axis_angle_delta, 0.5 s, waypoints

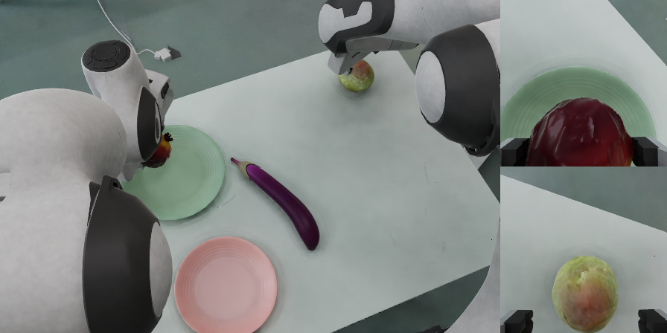R 615 -410 98, 0 0 -100, 34 -94 0, 78. L 571 80 101, 1 -3 -100, 75 -66 2, 74. Camera 90 50 921, 40 -15 -90, -35 -93 0

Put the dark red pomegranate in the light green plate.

right position: 0.0 0.0 0.0; rotation: 0.04 -0.87 0.48 0.1
left position: 0.4 0.4 0.7; rotation: 0.80 0.26 0.54 1.9; gripper: 6.6
